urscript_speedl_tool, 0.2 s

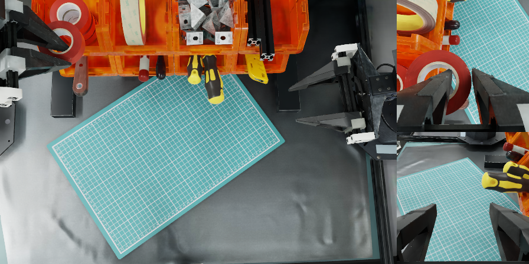R 190 548 148, -97 24 -10, -11 0 99, 47. L -171 463 188, 69 72 8, 13 0 -99, 17. Camera 800, 4 98 18, 100 -4 0

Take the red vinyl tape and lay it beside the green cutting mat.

speedl(in_tool([0.001, -0.050, 0.021, 0.17, -0.16, -0.02]), a=5) # right
rq_move(11) # right
speedl(in_tool([0.002, 0.127, 0.056, -0.26, 0.03, 0.28]), a=5) # left
rq_move(250) # left
